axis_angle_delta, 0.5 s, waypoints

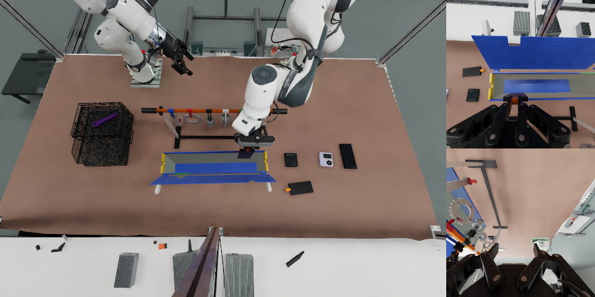R 254 -119 380, 1 59 -81, -100 -1 -1, 85. L 623 134 312, 29 -2 -96, 1 -100 2, 17. Camera 868 27 1050, -31 0 -95, -1 100 0

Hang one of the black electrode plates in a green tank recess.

right position: 0.0 0.0 0.0; rotation: -0.98 0.17 0.04 0.1
left position: 0.3 0.3 -2.1; rotation: 0.71 -0.57 0.41 2.2; gripper: 0.0
